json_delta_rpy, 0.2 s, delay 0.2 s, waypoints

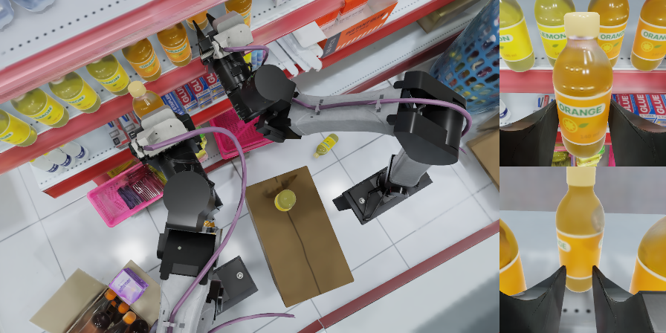R 453 -7 736, 96 -1 29, -2 -100 2, 26. L 326 152 738, 100 0 1, 0 -100 -1, 45. Camera 78 109 1229, 18 -11 -98, -50 -87 0

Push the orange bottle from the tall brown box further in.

{"right": {"position": {"x": 1.6, "y": 1.8, "z": 2.7}, "rotation": {"roll": 0.4, "pitch": -0.6, "yaw": 0.4}, "grip": 0.29}, "left": {"position": {"x": 0.0, "y": 0.3, "z": 0.2}, "rotation": {"roll": 0.2, "pitch": -0.2, "yaw": -0.1}, "grip": 0.00}}
